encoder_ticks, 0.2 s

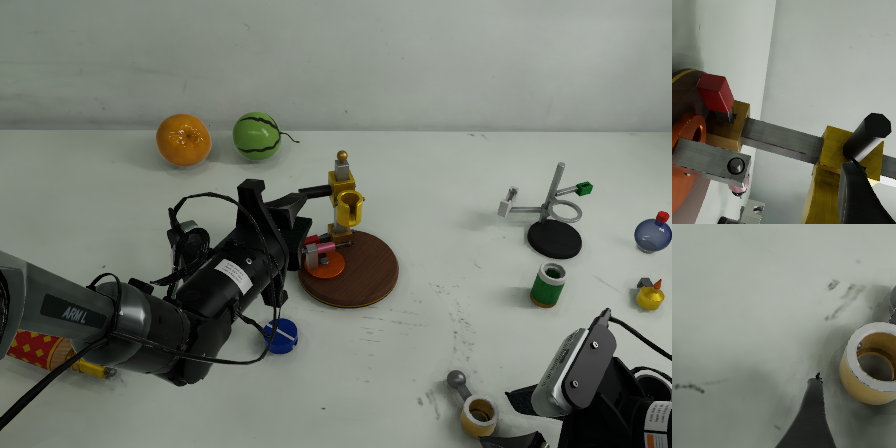R joints 6 99 -23 -63 -38 24, 283 -144 33, 45 61 -66, 79 -61 -2, 53. L joints -25 122 -58 1 -53 -102, 497 62 109, 89 -43 -13, 20 13 97, 25. Camera 18 28 527, 74 -2 -67, -1 -100 1
2119,3178,1786,1327,1614,2323,53,1765,3433,1387,2056,1445,890,25

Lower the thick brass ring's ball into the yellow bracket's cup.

2150,3214,1766,1397,1610,2275,54,1765,3433,1387,2056,1445,890,24
